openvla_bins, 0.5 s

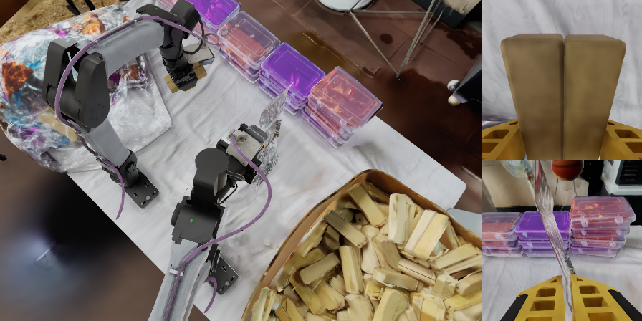R 35 -49 680, 56 -65 52, 80 59 -13, 2. L -167 -245 891, 3 21 98, 49 85 -20, 49. Camera 893, 0 -26 -96

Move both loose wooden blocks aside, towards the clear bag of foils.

90 112 149 49 219 39 0 116 85 132 128 117 92 107
